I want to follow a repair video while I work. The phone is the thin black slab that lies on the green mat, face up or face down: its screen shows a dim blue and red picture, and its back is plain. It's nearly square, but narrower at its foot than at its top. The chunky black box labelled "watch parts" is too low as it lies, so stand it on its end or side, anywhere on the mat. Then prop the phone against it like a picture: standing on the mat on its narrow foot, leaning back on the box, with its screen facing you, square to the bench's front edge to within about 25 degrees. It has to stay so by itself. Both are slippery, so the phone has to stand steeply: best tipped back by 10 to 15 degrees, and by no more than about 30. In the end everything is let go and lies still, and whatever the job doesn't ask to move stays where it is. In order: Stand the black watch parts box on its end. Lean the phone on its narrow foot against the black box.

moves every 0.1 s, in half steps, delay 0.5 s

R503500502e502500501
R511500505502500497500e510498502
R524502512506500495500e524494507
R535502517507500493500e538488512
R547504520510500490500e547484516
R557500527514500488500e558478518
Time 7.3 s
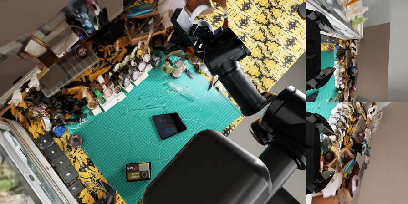C578 R505722365429558540547497588107e587688273 L446692229444528578581499559107e527646124

R563498529515498486500e566472521
R568494533516496484500e571462528
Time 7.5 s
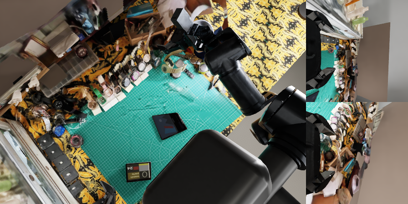C578 R506722366430558540547496588107e588687273 L446692229444528578581499559107e527646124

R569488534519496484500e578454532
R568484533520496482500e580444536
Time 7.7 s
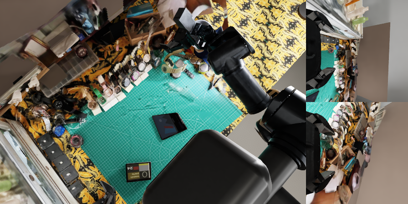C578 R510722368431559542547492588107e592686274 L446692229444528578581499559107e527646124

R563480529518492481500e579434541
R554472528520490482500e574424547
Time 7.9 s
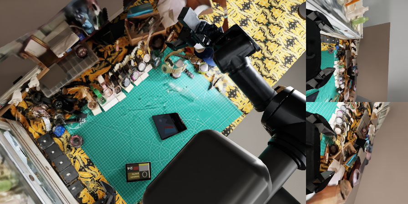C578 R515722371433560545547486587107e598684276 L446692229444528578581499559107e527646124

R545468526520488482500e568414552
R532468520519486484500e559406558
